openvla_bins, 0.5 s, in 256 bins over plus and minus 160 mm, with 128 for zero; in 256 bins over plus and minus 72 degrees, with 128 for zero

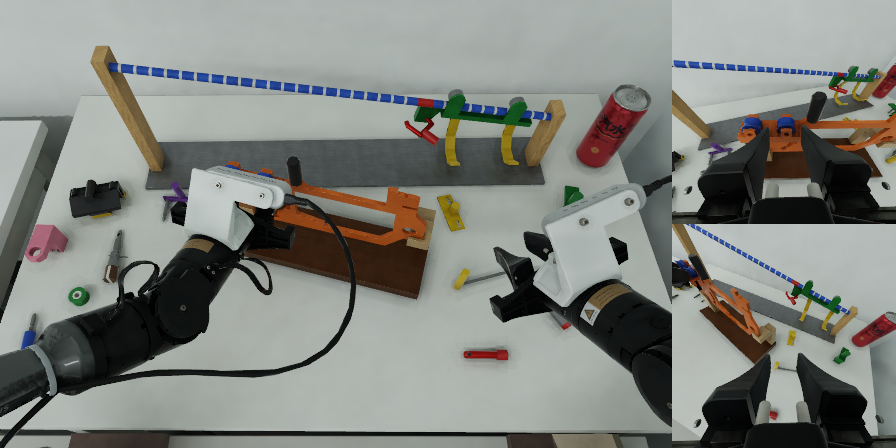R 204 32 557, -25 -36 90, 91 -41 9, 31. L -101 -39 624, 25 -57 78, 96 23 -15, 37. Camera 705, -1 -50 -87

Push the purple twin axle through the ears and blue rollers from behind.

128 128 128 128 128 128 86 125 77 69 140 142 131 77
